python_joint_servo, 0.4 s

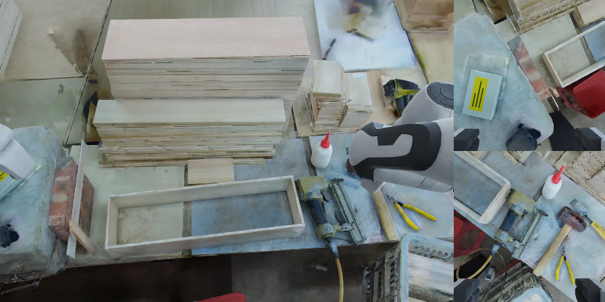R joints 4 11 -8 -137 1 154 -11, 518 -376 342, 9 -2 -100, 77 -63 8, 78. L joints 6 -27 12 -160 9 134 68, 338 441 434, -1 1 -100, -21 -98 -1, 78. Camera 44 -76 1059, 54 9 -84, 16 -99 0
right.servo_j([0.063, 0.198, -0.134, -2.397, 0.022, 2.684, -0.191])
right.gripper.move(0.078)
left.servo_j([0.105, -0.463, 0.213, -2.800, 0.151, 2.338, 1.185])
left.gripper.move(0.078)

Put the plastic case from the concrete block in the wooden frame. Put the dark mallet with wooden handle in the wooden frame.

right.servo_j([-0.011, 0.390, -0.074, -2.235, 0.062, 2.733, -0.428])
left.servo_j([0.122, -0.385, 0.275, -2.783, 0.170, 2.402, 1.293])
